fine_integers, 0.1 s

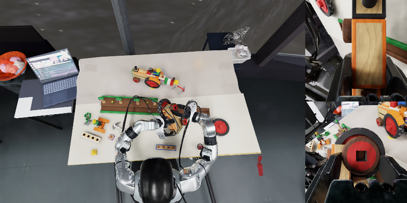R 366 -116 192, 51 82 -26, 74 -57 -34, 51. L 307 -99 133, 25 -71 -65, 22 70 -68, 31. Camera 77 4 1031, 37 1 -93, -3 -100 -2
36624,-11606,19177,-19169,-6468,-11960,5139,30657,-9915,13315,1440,25905,-10985,3110

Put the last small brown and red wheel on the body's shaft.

36575,-11509,18995,-19335,-6638,-11927,3728,30611,-9982,13286,1503,25919,-11011,1756
